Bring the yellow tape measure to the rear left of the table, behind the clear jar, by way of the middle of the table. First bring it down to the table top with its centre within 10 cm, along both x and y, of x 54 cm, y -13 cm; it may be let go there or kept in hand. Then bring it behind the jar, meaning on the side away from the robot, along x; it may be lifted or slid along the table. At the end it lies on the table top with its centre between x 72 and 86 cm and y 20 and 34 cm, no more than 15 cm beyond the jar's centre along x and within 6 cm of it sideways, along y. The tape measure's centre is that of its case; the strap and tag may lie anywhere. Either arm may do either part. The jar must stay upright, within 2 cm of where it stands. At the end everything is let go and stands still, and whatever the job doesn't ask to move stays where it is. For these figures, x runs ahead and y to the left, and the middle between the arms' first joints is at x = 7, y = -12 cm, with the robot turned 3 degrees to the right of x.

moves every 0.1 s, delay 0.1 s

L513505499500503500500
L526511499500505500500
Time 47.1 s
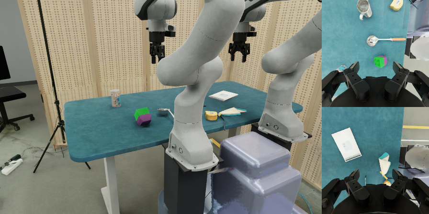C522 R612557568504600494540493409085e654467463 L494553523500600499539499408085e539467414

L539517498500508500500
L549521496500510500500
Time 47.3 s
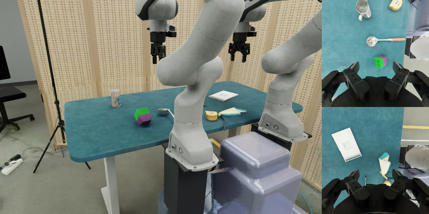C522 R612557568504600494540493409085e654467463 L496554523500600499536499407085e539467414

L547521495501509499500
L547522495502508499500
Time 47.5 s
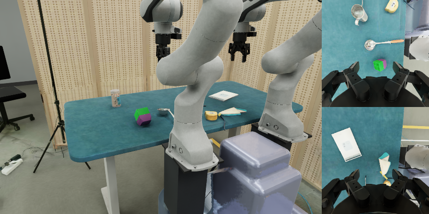C522 R612557568504600494540493409085e654467463 L503556523500600498531498405085e538468412

L547522495502508499500
L545521495502507499500
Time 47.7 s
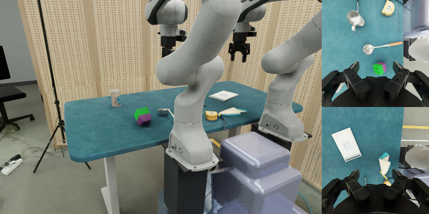C522 R612557568504600494540493409085e654467463 L509559523500600498526498403085e538469410

L546522495502507499500
L547522495502508500500
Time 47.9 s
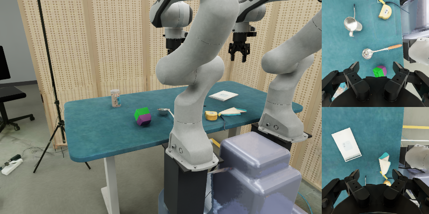C522 R612557568504600494540493409085e654467463 L515561523500600498521498402085e537469409

L545522495502507500500
L546522494501508500500
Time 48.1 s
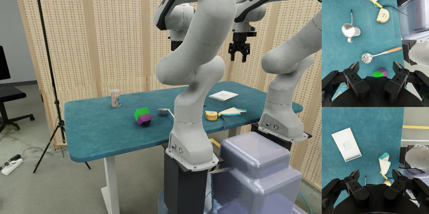C522 R612557568504600494540493409085e654467463 L522564523500600499516499401085e536470408

L547522494501508499500
L544521495501507499500
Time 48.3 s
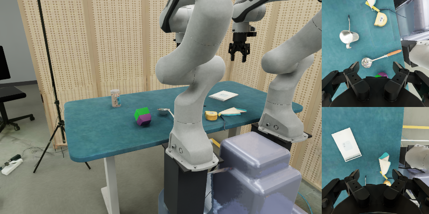C522 R612557568504600494540493409085e654467463 L528567522499600499511499401085e535470407

L545523495501507499500
L545525496501507499500
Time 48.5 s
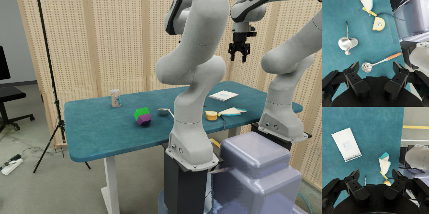C522 R612557568504600494540493409085e654467463 L535569521499600499506500400085e534470407

L544525496500507499500
L544528496499508499500
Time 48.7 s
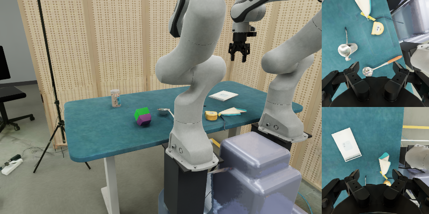C522 R612557568504600494540493409085e654467463 L541571521499600500502500400085e533470407

L544530496499508499500
L542531496499507499500
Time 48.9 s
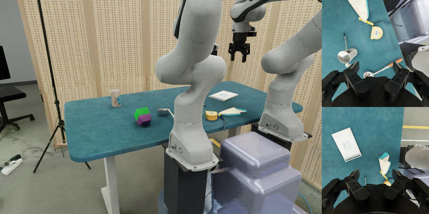C522 R612557568504600494540493409085e654467463 L547574521499600501497501400085e532468409

L540535496499507499500
L539538496499508499500
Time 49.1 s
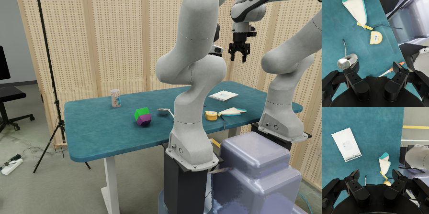C522 R612557568504600494540493409085e654467463 L552578521499600501492501400085e531467412

L536539496498507499500
L533543496498507499500
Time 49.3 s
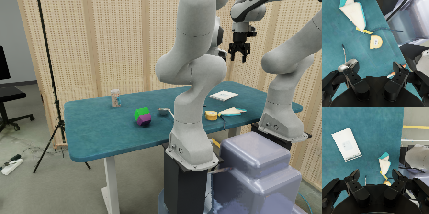C522 R612557568504600494540493409085e654467463 L557582520499600502487502401085e531465417

L531547496498507499500
L527547496498507498500
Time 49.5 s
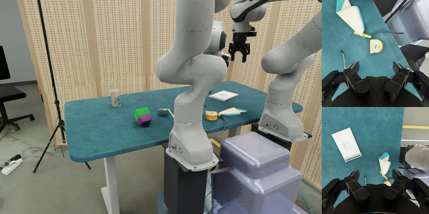C522 R612557568504600494540493409085e654467463 L562587520499600502482502402085e532463422

L522546495498506498500
L517542495497506498500
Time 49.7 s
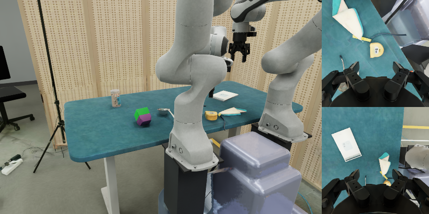C522 R612557568504600494540493409085e654467463 L565592520499600502478502402085e533462429

L513537496498505499500
L510532496498505499500
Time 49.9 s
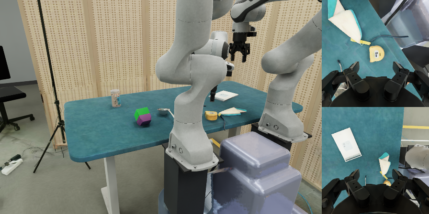C522 R612557568504600494540493409085e654467463 L567598520500600501476501403085e534461436

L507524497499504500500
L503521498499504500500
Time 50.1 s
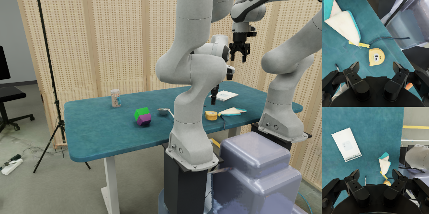C522 R612557568504600494540493409085e654467463 L569602519501600501474501403085e535460441

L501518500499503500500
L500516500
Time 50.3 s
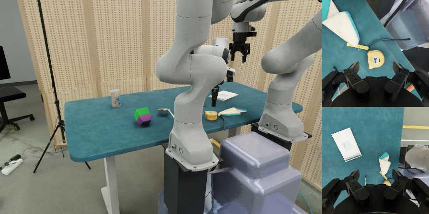C522 R612557568504600494540493409085e654467463 L570604519501600500473501404085e535460444

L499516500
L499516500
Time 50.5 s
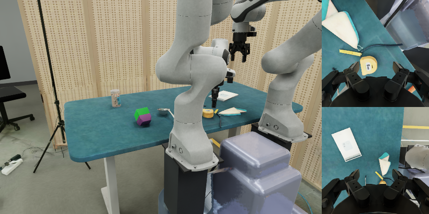C522 R612557568504600494540493409085e654467463 L570605519501600500473501404085e535460446

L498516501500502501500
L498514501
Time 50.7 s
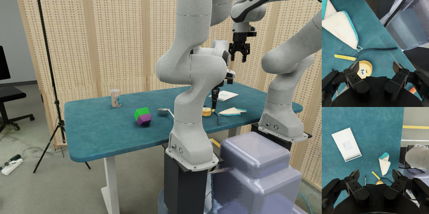C522 R612557568504600494540493409085e654467463 L570607519501600500472501404085e536460448

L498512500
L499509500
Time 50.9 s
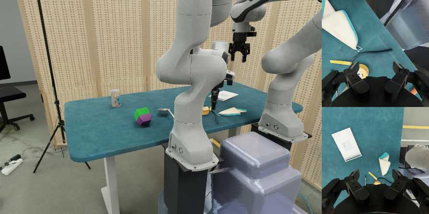C522 R612557568504600494540493409085e654467463 L570608519501600500471501404085e536460450

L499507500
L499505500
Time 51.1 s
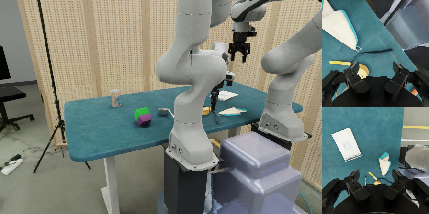C522 R612557568504600494540493409085e654467463 L570609519501600500471501404085e536460451

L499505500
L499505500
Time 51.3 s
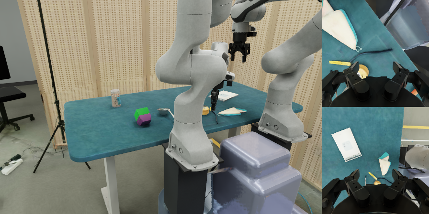C522 R612557568504600494540493409085e654467463 L570609519501600500470501404085e536460451

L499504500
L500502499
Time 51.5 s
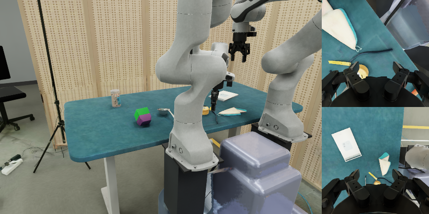C522 R612557568504600494540493409085e654467463 L570609519500600500471500404085e536460452

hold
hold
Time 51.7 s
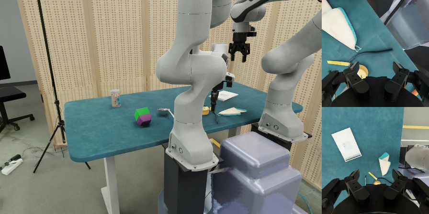C522 R612557568504600494540493409085e654467463 L570610519500600500471500404085e536460453

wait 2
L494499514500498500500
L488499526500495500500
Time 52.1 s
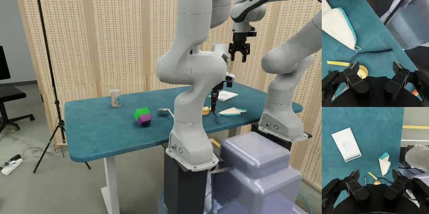C522 R612557568504600494540493409085e654467463 L570610519500600500471500404085e536460453

L488500527500495500500
L487502529499495500500
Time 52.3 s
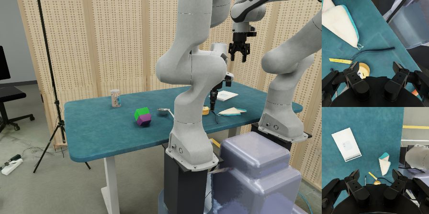C522 R612557568504600494540493409085e654467463 L568609522500600501473501404085e536461454

L488504526498495499500
L489504524498495499500
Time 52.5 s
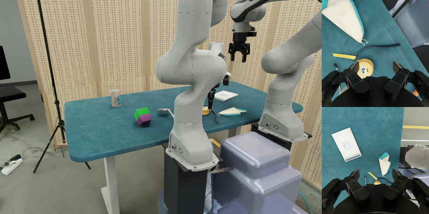C522 R612557568504600494540493409085e654467463 L566609527500600502475502403085e536461456

L490504522498496499500
L493503516498497500500
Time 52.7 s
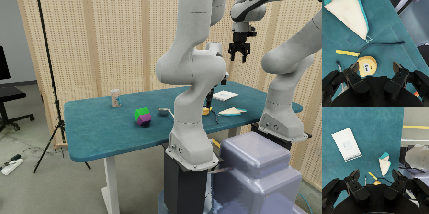C522 R612557568504600494540493409085e654467463 L564609530500600502478502403085e535461459

L495503513498497500500
L495502511498498500500
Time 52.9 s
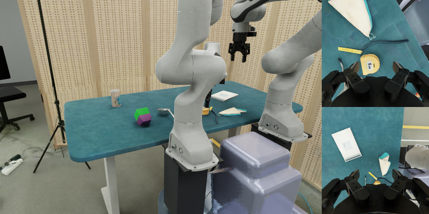C522 R612557568504600494540493409085e654467463 L563610533501600502479502402085e534461461

L495502510
L494502510498498501500
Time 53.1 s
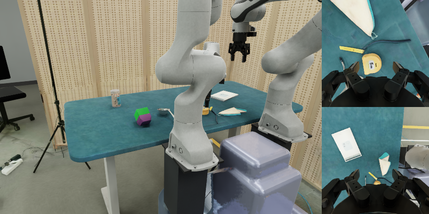C522 R612557568504600494540493409085e654467463 L563610534501600502480502402085e534462463

L493502509
L493502509498498501500
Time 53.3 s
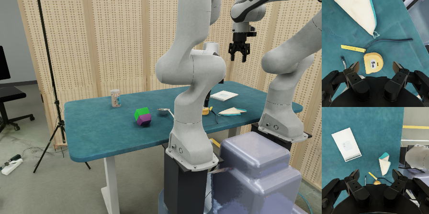C522 R612557568504600494540493409085e654467463 L563610536501600502481502402085e534462464

L494501507
L495501504
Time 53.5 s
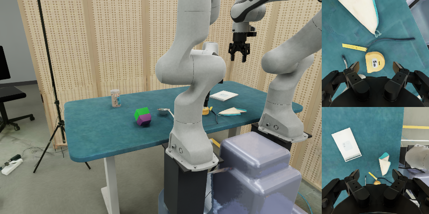C522 R612557568504600494540493409085e654467463 L562610537501600502482502402085e533462465

L496501502
L497501500
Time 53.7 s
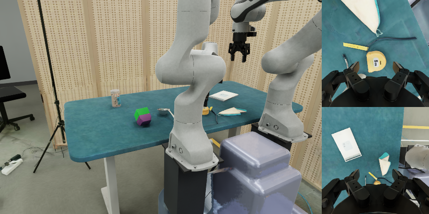C522 R612557568504600494540493409085e654467463 L562610538501600502482502402085e533462466

L497501500
L497500500
L497500500
